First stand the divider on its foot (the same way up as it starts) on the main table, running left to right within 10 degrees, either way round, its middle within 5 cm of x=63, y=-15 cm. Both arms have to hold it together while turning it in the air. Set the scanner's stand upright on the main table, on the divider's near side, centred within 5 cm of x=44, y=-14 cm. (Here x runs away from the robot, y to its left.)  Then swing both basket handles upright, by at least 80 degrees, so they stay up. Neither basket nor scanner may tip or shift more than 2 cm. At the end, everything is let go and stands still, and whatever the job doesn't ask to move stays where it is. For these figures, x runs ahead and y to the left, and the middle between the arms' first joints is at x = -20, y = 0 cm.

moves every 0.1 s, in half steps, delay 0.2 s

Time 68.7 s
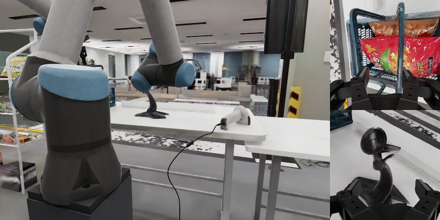C511 R487518494485557581593480531085 L381488547514589544475547415048

L507498530504500500509
L508496532504500500500
L508498528
L508500528
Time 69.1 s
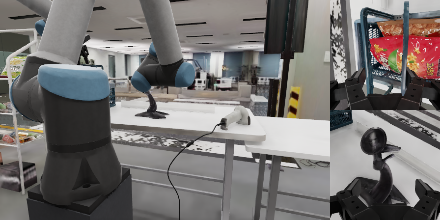C511 R487518494485557581593480531085 L382487551514587547475549416059

L507502530
L506504533
L506504529
L500494509
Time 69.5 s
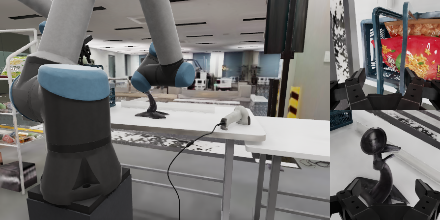C511 R487518494485557581593480531085 L384487557515587547475550417059

L495484491
L493484486
L493484483500498500512
L493482483500498500512
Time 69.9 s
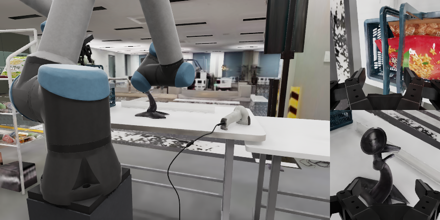C511 R487518494485557581593480531085 L384485556515587547475550417059

L491476478500500500510
L491476478
L491476475
L492482481
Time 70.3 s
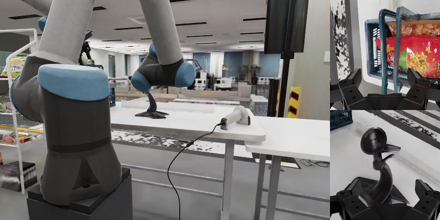C511 R487518494485557581593480531085 L383481553515587548475550417071

L494480485500498500513
L495478487500498500513
L495472487500500500511
L493470488
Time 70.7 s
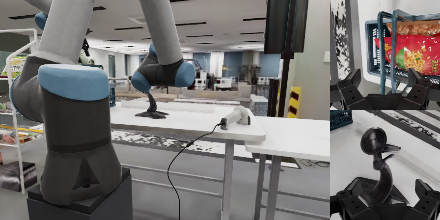C511 R487518494485557581593480531085 L382477550515587548476550417084

L494470489
L496480493
L498490496
hold
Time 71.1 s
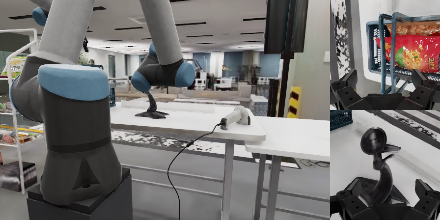C511 R487518494485557581593480531085 L381473549515587548475550417084

hold
hold
hold
hold
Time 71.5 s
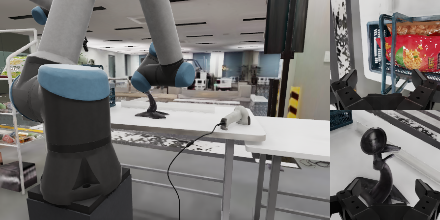C511 R487518494485557581593480531085 L381473549515587548475550417084

hold
hold
hold
hold
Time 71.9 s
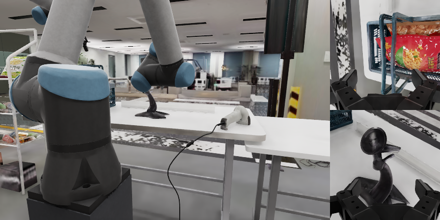C511 R487518494485557581593480531085 L381473549515587548475550417084

hold
hold
hold
hold
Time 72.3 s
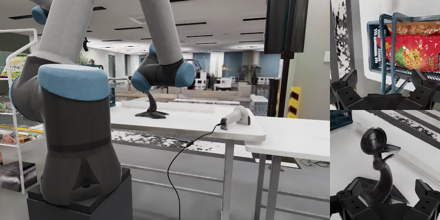C511 R487518494485557581593480531085 L381473549515587548475550417084

hold
hold
hold
hold
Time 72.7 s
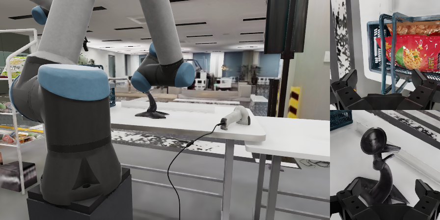C511 R487518494485557581593480531085 L381473549515587548475550417084

done
